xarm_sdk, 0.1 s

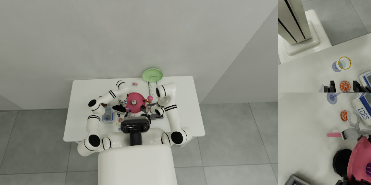R 334 -68 116, 37 35 -86, 64 57 51, 6. L 267 96 181, -27 12 -96, 40 92 0, 40. Camera -187 -10 1438, 46 -3 -89, -9 -100 -1
right.set_servo_cartesian([333.8, -67.7, 115.5, 149.5, -0.5, 132.1])
right.set_gripper_position(80)
left.set_servo_cartesian([266.9, 96.4, 181.5, -180.0, -17.2, 156.7])
left.set_gripper_position(510)

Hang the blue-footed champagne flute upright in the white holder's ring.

right.set_servo_cartesian([333.9, -67.9, 115.4, 149.5, -0.5, 132.2])
right.set_gripper_position(0)
left.set_servo_cartesian([247.0, 124.6, 178.1, -180.1, -20.4, 158.3])
left.set_gripper_position(602)
